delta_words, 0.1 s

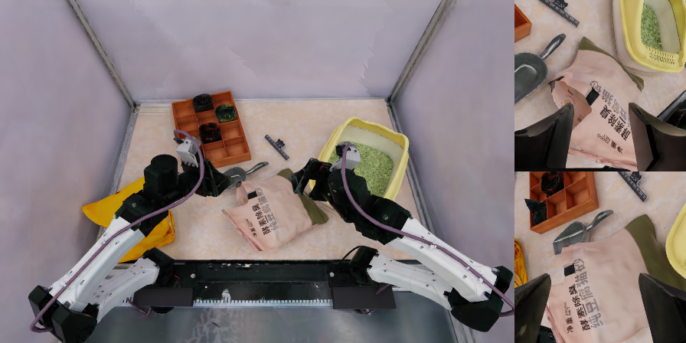R 116 703 382, -34 40 85, 86 50 11, 89. L -124 710 393, 66 35 66, 73 -51 -46, 54. Camera 970, -3 87 50, 100 3 0

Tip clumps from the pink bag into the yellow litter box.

R right 3 down 23 near 28 tipnear 9 cw 4 tipleft 11 L right 5 down 9 near 26 tipaway 12 cw 5 tipleft 16 close 1
